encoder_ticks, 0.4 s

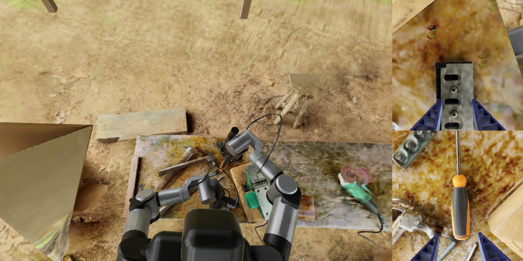R joints -78 -40 65 -63 -79 76 -21, 488 -147 100, 13 5 -99, -48 -87 -11, 44. L joints -53 15 -61 -89 56 74 125, 248 -120 24, -14 -40 -91, -95 32 0, 35. Camera 73 20 1327, 43 1 -91, 4 -100 1
1166,1589,2788,1328,1144,2907,1804,44,1445,2221,1357,1035,2682,2888,3467,35

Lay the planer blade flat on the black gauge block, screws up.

1166,1589,2788,1328,1144,2907,1804,44,1445,2221,1357,1034,2682,2888,3461,47
